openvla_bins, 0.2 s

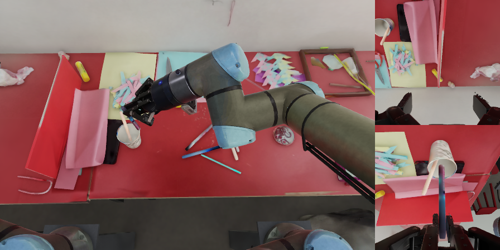R -155 -39 604, -80 27 54, -2 89 -46, 14. L -409 -131 434, -2 -5 100, -100 -1 -2, 87. Camera 754, 1 -41 -91

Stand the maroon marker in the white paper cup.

112 137 110 150 109 113 1 128 128 128 128 128 128 254
